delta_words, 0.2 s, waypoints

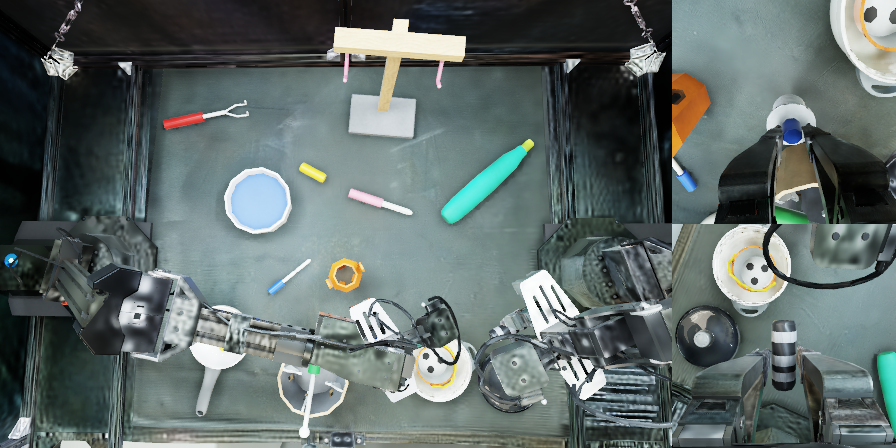R 234 629 -81, -28 95 -13, -43 0 90, 19. L 43 757 -116, 0 100 0, 42 0 -91, 14. Camera 843, -3 99 11, 100 3 0

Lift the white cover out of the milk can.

R right 0 close 19 L left 2 down 14 tipaway 0 close 14
